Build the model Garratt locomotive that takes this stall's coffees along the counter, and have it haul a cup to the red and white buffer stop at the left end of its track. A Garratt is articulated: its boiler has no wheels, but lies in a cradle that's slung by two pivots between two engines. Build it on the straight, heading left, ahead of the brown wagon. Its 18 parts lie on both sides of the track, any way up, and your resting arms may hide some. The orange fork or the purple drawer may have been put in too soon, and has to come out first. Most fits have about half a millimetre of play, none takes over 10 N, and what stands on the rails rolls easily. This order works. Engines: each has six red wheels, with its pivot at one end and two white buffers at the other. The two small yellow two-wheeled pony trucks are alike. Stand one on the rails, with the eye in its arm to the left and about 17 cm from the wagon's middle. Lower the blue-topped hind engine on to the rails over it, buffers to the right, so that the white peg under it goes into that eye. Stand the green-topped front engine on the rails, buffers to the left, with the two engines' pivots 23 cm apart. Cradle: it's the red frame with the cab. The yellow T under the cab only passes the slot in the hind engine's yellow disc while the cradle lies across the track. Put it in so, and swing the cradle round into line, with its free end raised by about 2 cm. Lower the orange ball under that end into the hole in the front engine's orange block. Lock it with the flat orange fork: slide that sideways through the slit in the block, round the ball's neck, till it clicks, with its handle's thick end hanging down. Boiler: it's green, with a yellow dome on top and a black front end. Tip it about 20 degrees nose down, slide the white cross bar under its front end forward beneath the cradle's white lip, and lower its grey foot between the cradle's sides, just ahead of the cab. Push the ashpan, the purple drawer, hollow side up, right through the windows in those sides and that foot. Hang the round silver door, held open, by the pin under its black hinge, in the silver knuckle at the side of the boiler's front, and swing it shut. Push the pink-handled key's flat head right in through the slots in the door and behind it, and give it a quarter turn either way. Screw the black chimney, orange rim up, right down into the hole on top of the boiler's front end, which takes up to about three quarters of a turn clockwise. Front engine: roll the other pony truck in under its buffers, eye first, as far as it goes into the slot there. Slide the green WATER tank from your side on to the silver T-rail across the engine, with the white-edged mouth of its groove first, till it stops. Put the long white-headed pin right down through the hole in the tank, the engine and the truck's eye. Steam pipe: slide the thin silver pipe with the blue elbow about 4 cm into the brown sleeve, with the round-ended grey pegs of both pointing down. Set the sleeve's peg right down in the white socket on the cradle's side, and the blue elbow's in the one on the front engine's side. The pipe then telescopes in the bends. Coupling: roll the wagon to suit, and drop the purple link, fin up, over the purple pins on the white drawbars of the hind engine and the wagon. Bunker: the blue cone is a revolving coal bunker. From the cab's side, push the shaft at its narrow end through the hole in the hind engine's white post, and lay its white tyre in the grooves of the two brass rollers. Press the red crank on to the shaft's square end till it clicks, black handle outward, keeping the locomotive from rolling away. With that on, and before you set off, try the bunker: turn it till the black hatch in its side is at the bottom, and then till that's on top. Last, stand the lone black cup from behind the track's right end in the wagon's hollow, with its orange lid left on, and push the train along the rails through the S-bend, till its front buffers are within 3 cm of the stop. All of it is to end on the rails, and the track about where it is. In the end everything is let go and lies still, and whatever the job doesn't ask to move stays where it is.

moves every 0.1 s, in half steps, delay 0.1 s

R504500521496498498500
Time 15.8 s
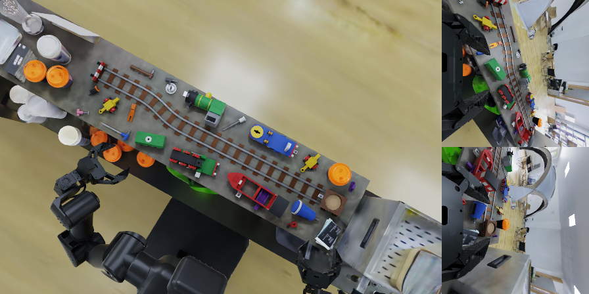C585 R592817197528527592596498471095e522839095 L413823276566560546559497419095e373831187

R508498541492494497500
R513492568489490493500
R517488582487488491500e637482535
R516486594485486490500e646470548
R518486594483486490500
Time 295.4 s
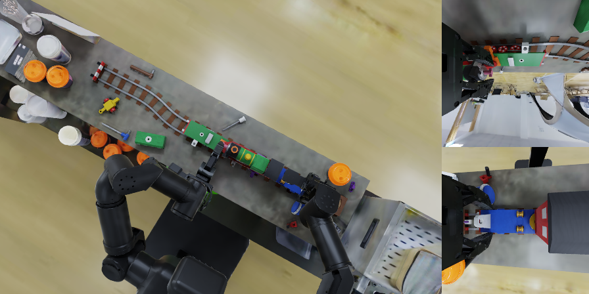C585 R583852240500600500547501588064e580748165 L501833284542548577523412542038e429740257

L490498503
L491496505498500502500
L492498503
L494498503498500502500
L492500501
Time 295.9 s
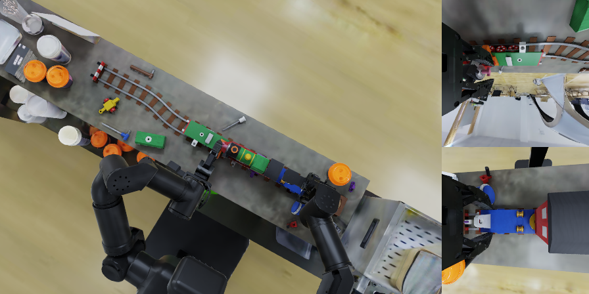C585 R583852240500600500547501588064e580748165 L500833285541551576524414545038e426739257

L494498503498500502500
L494500503
L496498504483500508500
L496500500470498517500
L505482509470498515500
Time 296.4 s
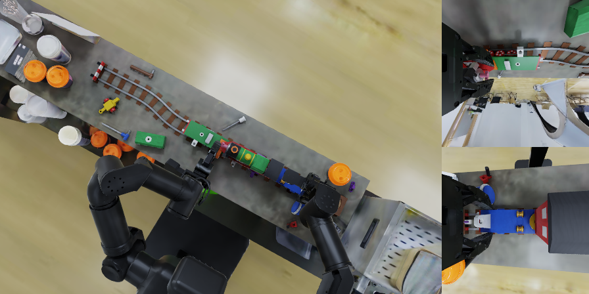C585 R583852240500600500547501588064e580748165 L498835285538561569530421554038e423737256

L507484509468500515500
L503486510468498515500
L501486508468498517500
L501490508468498517500
L503490508470498517500
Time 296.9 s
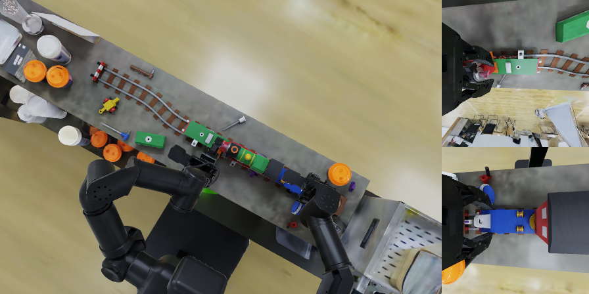C585 R583852240500600500547501588064e580748165 L498834285525585546541447575038e420732253

L503492506468498517500
L501492506468498517500
L501494510468498517500
L501496508468498519500
L499500506466498518500
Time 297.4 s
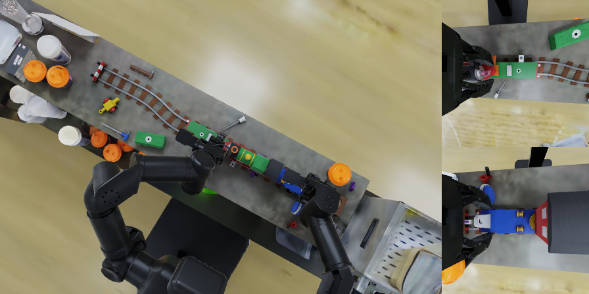C585 R583852240500600500547501588064e580748165 L498833285510598518547479586038e425730251

L499500506466498518500
L499502508481498510500
L501502506
hold
hold
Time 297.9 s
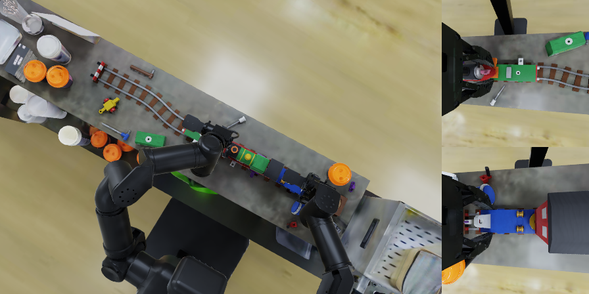C585 R583852240500600500547501588064e580748165 L498833285501600500547499588038e433732252

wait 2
R500500500500500500514 L509502493500498502500
L518506486
L522506486
R500500500500500500511 L511504493502500500470
R500500500500500500507 L504500500502500500470
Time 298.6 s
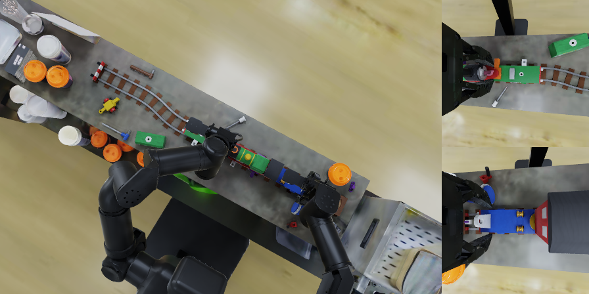C585 R583852240500600499547501588076e580748165 L501834283500600500546500589035e435732251

L500500500500500502476
L500500498500500500492
L500502500500500500494
L500502500500500500494
L500500500500500500494
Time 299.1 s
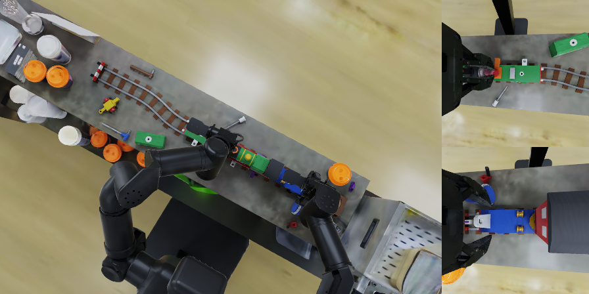C585 R583852240500600499547501588081e580748165 L501834283500600501546500589015e436732251

R500492500 L500500500511500495490
R500484500 L500500500521500488490
R500474500 L498500496523502488490
R500472500 L496498496519500490490
R500472502 L498498498517500492490
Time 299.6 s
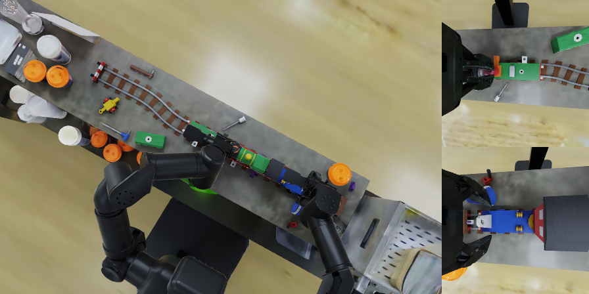C585 R583849240500600499547501588081e580747165 L502834284507599514545484588013e432730251

R500482502 L498500498511500495490
R500482502 L498500498515502494490
R500482500 L498498500521500488490
R500486500 L496500496513500491490
R500492500 L498500496504502498520
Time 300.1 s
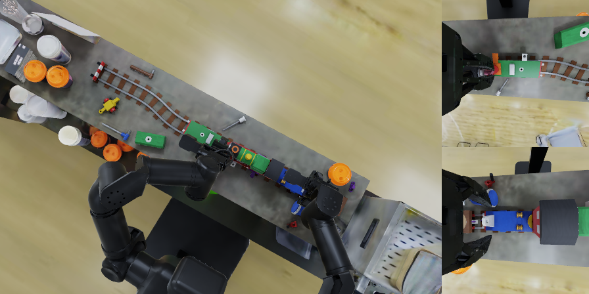C585 R583844240500600499547500588081e579745164 L502834284515595529543467584013e428730251

L500500500500500500520
L500498500500500500517
L500498500500500500507
hold
hold
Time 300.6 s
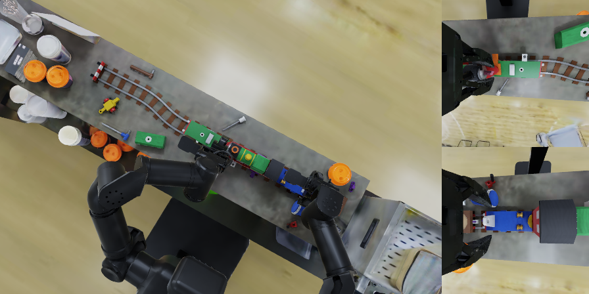C585 R583844240500600499547501588081e579745164 L502834283515595529544468584031e427729251

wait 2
L498492498
L496488498
L496486496
L496488496
L498490496
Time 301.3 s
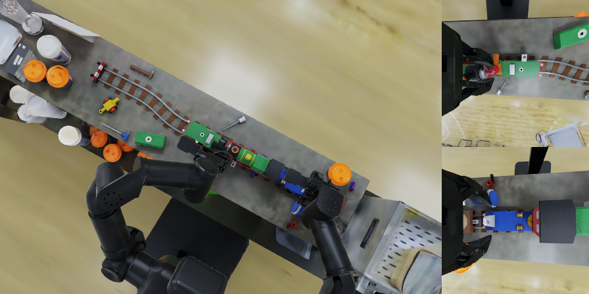C585 R583844240500600499547501588081e579744164 L501832283515594529544467584032e426728250

L498490496
L496492496
L498492496
L498494496
L498494498
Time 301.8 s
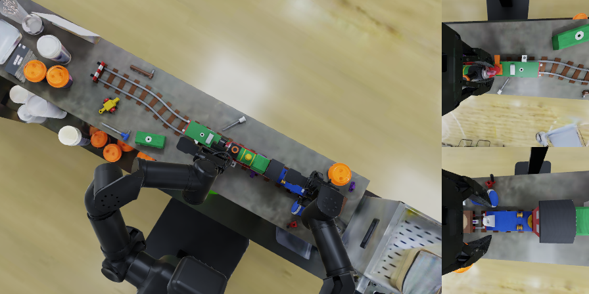C585 R583844240500600499547501588081e579744164 L501830282515594529544467584032e425727249

L496494498
L496494498
L498496498
L498496498
L498496496
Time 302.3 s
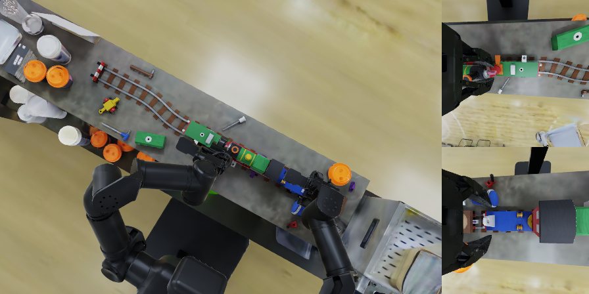C585 R583844240500600499547501588081e579744164 L501828282515594529544467584032e425727249

L498496496
L498496498
L498496498
L498496498
L498496498
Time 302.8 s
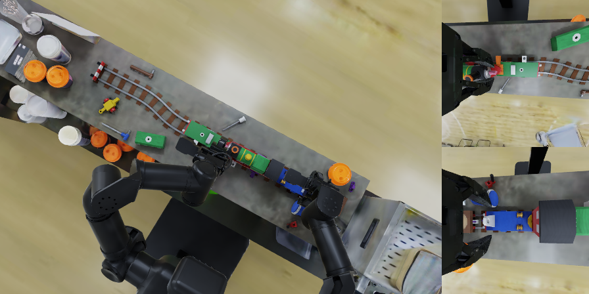C585 R583844240500600499547501588081e579744164 L501827282515594529544467584032e425726248

L496496498
L498496498
hold
hold
hold
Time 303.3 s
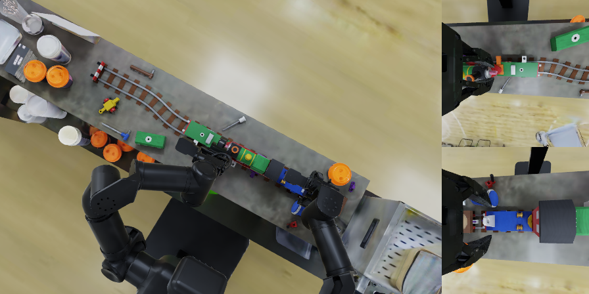C585 R583844240500600499547501588081e579744164 L501826281515594529544467584032e424726248

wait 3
L492502499498492496500
L486502501499486494500
L481500504497480492500
L481500504495476489500
L479500508496472485500
L477500508496470485500
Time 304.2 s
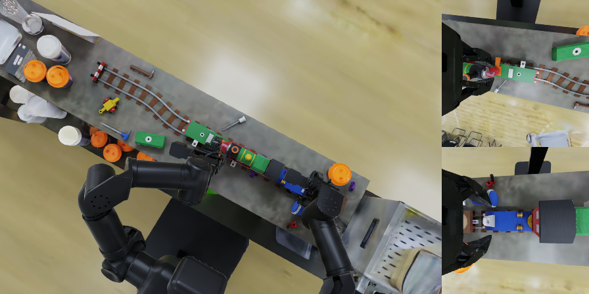C585 R583844240500600499547501588081e579744164 L496826281517594529524467591032e418727249

L471500507496468485500
L471498509496464483500
L467498511494460481506
L465498510494458479506
L459500512492454479506
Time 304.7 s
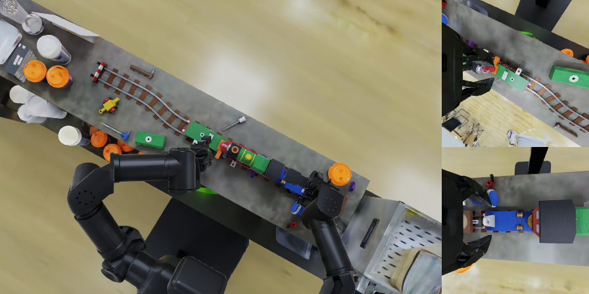C585 R583844240500600499547501588081e579744164 L489826282521593531492470595034e408731250

L457502509492452477500
L455500511492450477500
L453500507490448477500
L453500509493448475505
L453502507493448475505
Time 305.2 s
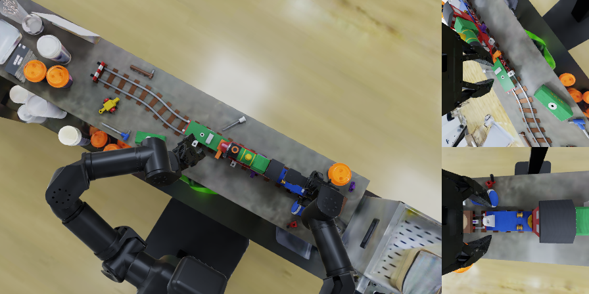C585 R583844240500600499547501588081e579744164 L479826284525590535447483583039e390739248

L453502505490448477506
L453502505490446477500
L453502505492446481500
L453502503492446483500
L455500505492444485506
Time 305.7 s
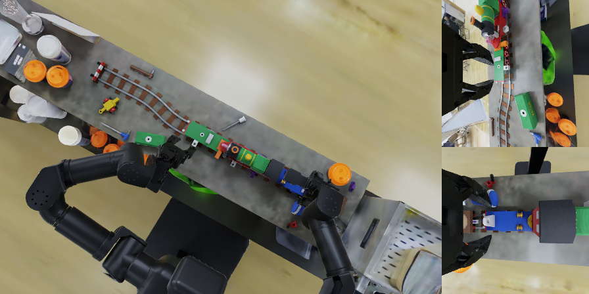C585 R583844240500600499547501588081e579744164 L466826287523588541412501548045e371757243

L453502503491444487505
L454502501491444491508
L454502501491444493505
L451502503490444497507
L452504501490444497505
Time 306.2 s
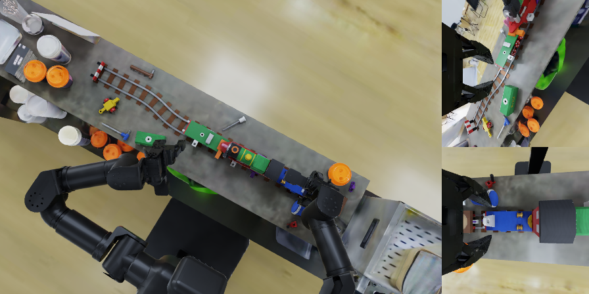C585 R583844240500600499547501588081e579744164 L454826288509590543401511498053e365771239

L452504501490444499507
L450506501488444499505
L449504503488444501506
L449506503490444501500
L449508505490444501507
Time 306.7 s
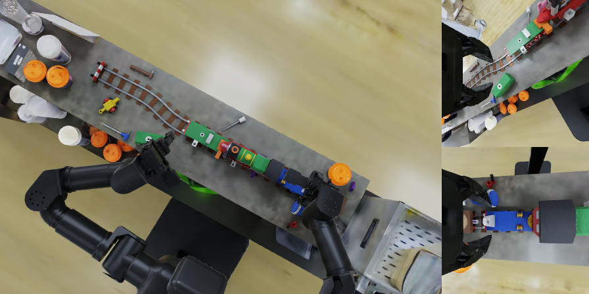C585 R583844240500600499547501588081e579744164 L440826290489594533418510444062e367767241

L449512503488444501505
L453522505490444501507
L457532505490444501500
L468558503490446501500e543454529
L476578501490448501500e552470536
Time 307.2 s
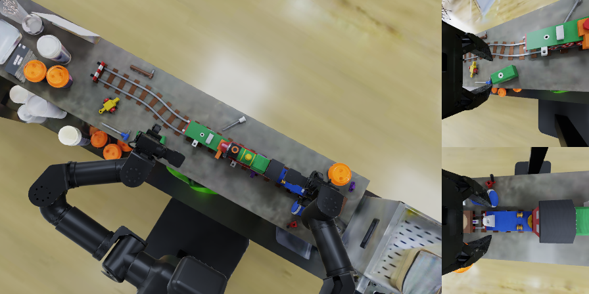C585 R583844240500600499547501588081e579744164 L430831290479596517451505413069e372761244

L480576500493460505500
L490572499494472503500
L496560496494480501500
L496550496496484502500
L498528498498492502500
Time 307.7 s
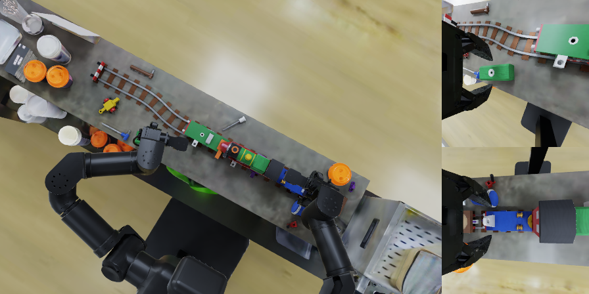C585 R583844240500600499547501588081e579744164 L428847290476597506478500402070e381759251

L498512498
hold
hold
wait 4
L500506502
L500512502
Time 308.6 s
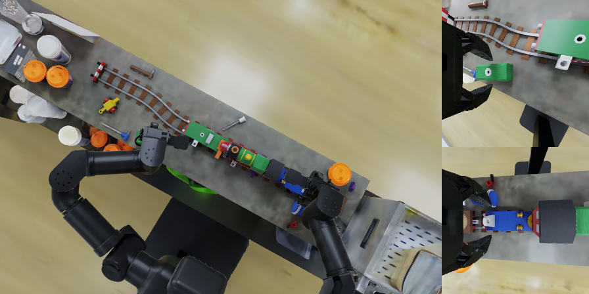C585 R583844240500600499547501588081e579744164 L428850290475597505480499402070e382761253

L498514500
L498512500
L498512500
L500512500
L500510500
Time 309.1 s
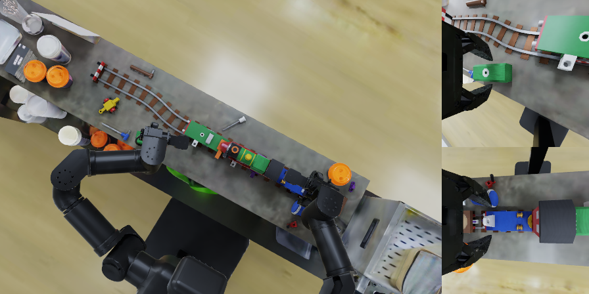C585 R583844240500600499547501588081e579744164 L427853291475597505481500402070e383762253

L498508500
L498506500
L498506500
L498508500
L498508500
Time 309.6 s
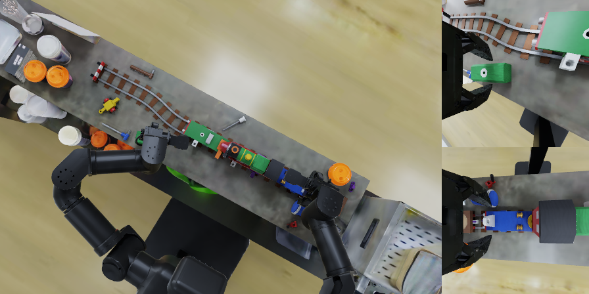C585 R583844240500600499547501588081e579744164 L427855291474597505480500402070e383763253

L498506498
L498506500
L498506500
L496506498
L498506498
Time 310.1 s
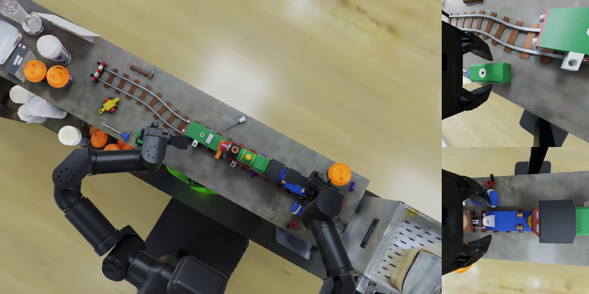C585 R583844240500600499547501588081e579744164 L427856291474597505480500402070e383763253

L498506500e502494500
L498506498
L498502502
L500502502
hold
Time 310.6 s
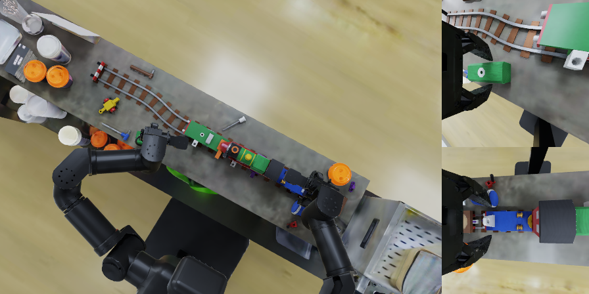C585 R583844240500600499547501588081e579744164 L426857291475597505481499402070e383763253

L500502500502500500460
L500502500502500500460
L500502496500500500460
L500502496498500500460
L500502496498502500460
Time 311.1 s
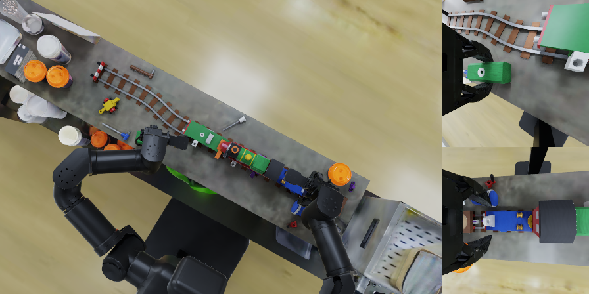C585 R583844240500600499547501588081e579744164 L426857291475597506481501402052e383763253

L500502496500502500460
hold
hold
hold
hold
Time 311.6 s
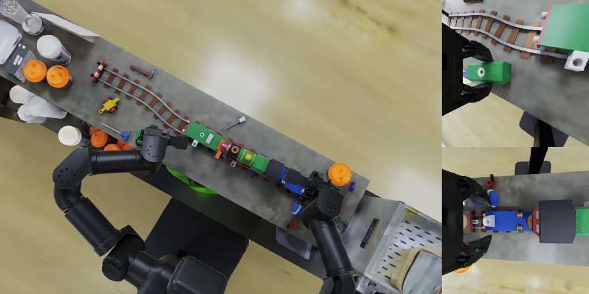C585 R583844240500600499547501588081e579744164 L426857291474596506481501402052e383763254

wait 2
L509486495
L517470494498504500490
L528448499500506500490
L534436502502508500490
L553430498502512500490
L567426495500514500490
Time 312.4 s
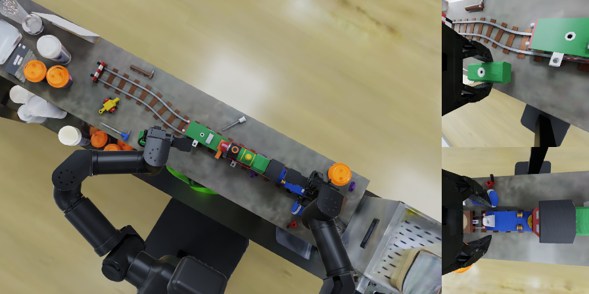C585 R583844240500600499547501588081e579744164 L432848289474596505476499403052e386758254

L581442491500516500490
L585460493502516498490
L588480487500516500490
L592490486500514500490
L590500485500514500490
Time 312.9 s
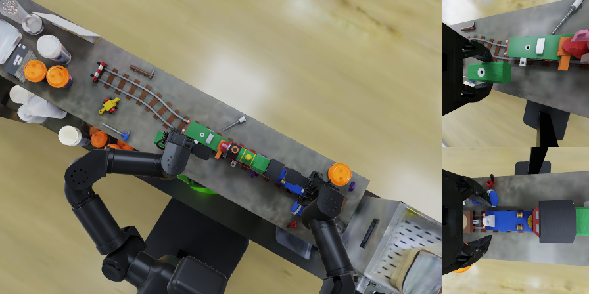C585 R583844240500600499547501588081e579744164 L452838286475597508463498407052e400751258

L584506487498514500490
L572514488498510500490
L564520489500508500490
L551520491500506500490
L545516493500506500490e548500503
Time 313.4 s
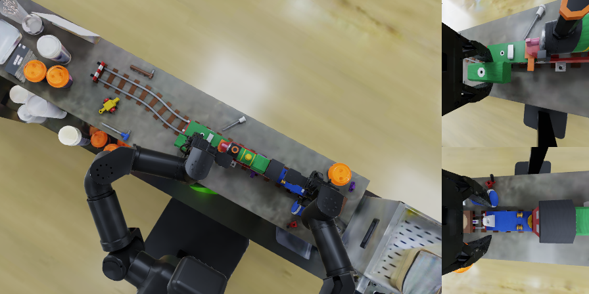C585 R583844240500600499547501588081e579744164 L470841282476597510454497411052e416752262

L526508497e528496499
L510498501
L502496504
L502496504
L502496504
L502496504
L502496502
L502496502
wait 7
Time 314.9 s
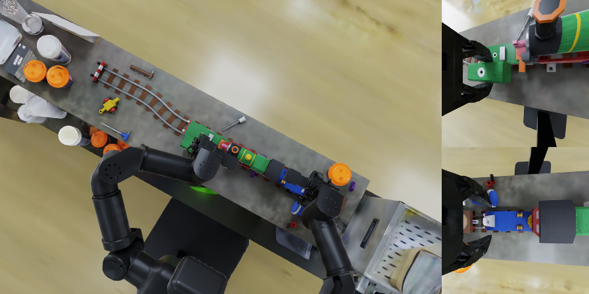C585 R583844240500600499547501588081e579744164 L474842282476597510453497412052e421752262

L500504504
L501508506
L501510506502500502490
L499510506
L500510504
L500510504
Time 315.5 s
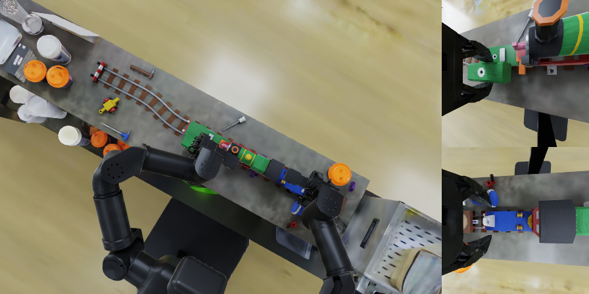C585 R583844240500600499547501588081e579744164 L475843283475596511453498412052e422753262

L500510502
L502508502
L502506504e504490496
L502504504e504486496
L501500506
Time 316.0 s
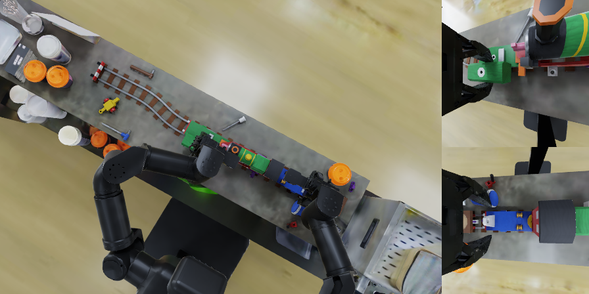C585 R583844240500600499547501588081e579744164 L475845284475596511453498412052e423753262

L501500506
L502502504
L502502504
L502502504
hold
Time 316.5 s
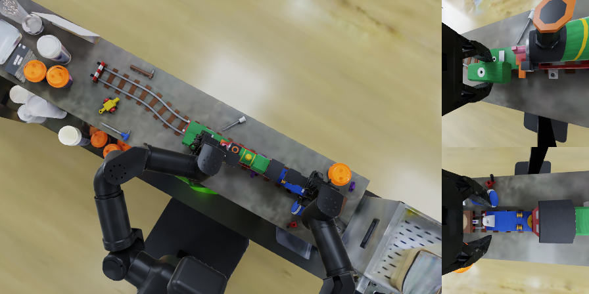C585 R583844240500600499547501588081e579744164 L476844285475596511453498412052e424751262

L502502502500502498490
L502502504
L502502504e504488496
L502502504e508488497
L502500504
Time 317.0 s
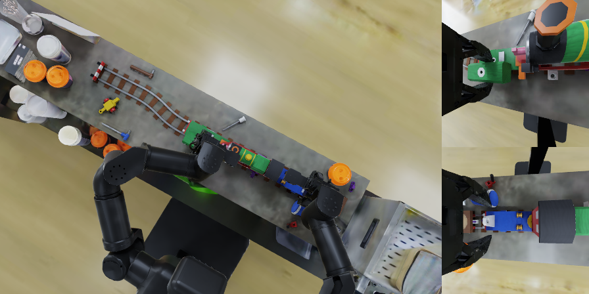C585 R583844240500600499547501588081e579744164 L476844286476596511452498412052e424751262

hold
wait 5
L503500506
L507500513502500500490
L508500515504500498490
L508502515
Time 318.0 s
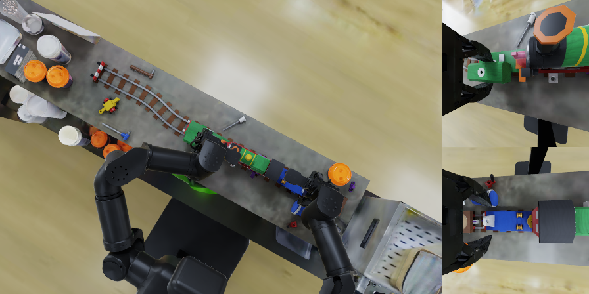C585 R583844240500600499547501588081e579744164 L477844288476596512452499412052e425750261

L507502509
L505500509
L505500509
L505502511
L505502511
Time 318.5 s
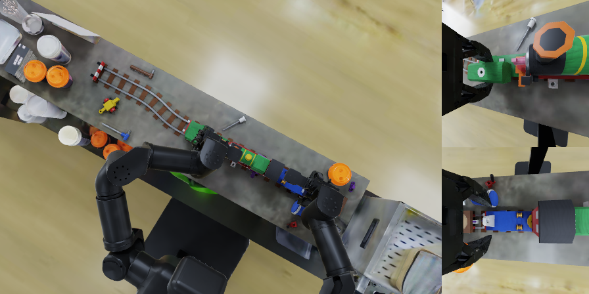C585 R583844240500600499547501588081e579744164 L479845290477596513452501412052e426750261

L505500509
L505500507
L505502507
L503502506
L503500506
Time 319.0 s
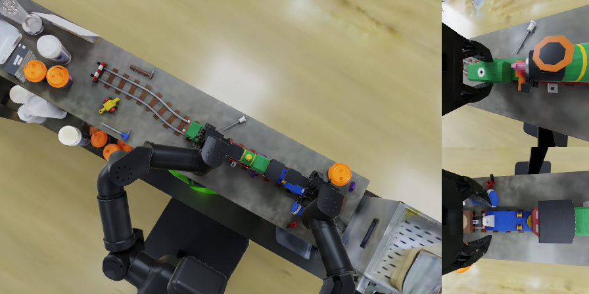C585 R583844240500600499547501588081e579744164 L480845292477596513452501412052e427750261

L502500504
L502502504
L502502504
L504500504
L504500504
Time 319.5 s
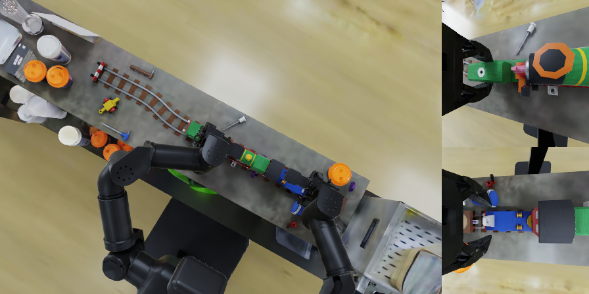C585 R583844240500600499547501588081e579744164 L480845293477596513452501412052e428751261

L503502506
L501502506
L502500504
L502500504
L504500504
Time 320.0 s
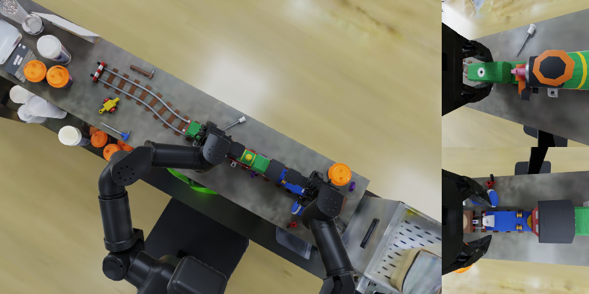C585 R583844240500600499547501588081e579744164 L481845295477596513452501412052e428751261

L504502504
L502502504
L502500504
L502500504
L502500504
L502500504
L502500504
L502500504
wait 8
L500500502502500500514
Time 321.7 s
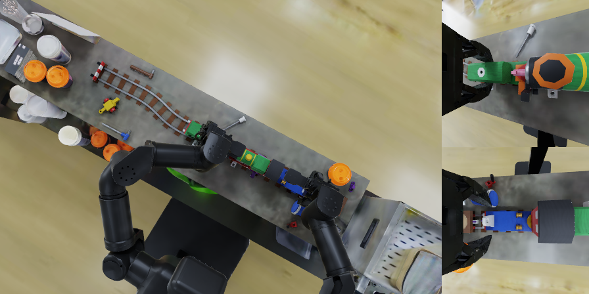C585 R583844240500600499547501588081e579744164 L481845295477596513452500412052e429751261

hold
L500500500500500500516
L499502494498500502509
L499502494
L499502494
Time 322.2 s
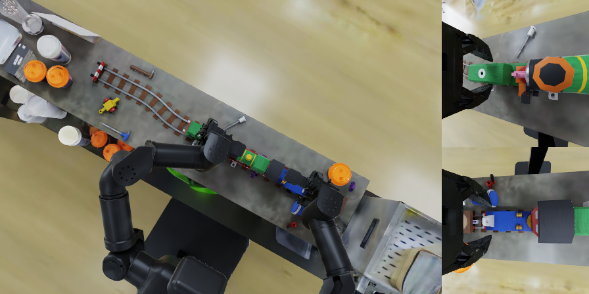C585 R583844240500600499547501588081e579744164 L482844296477596514452501412067e429751261

L496502496
L496502496
L498502496
L500494496
L503486494
L507472493
L509464493
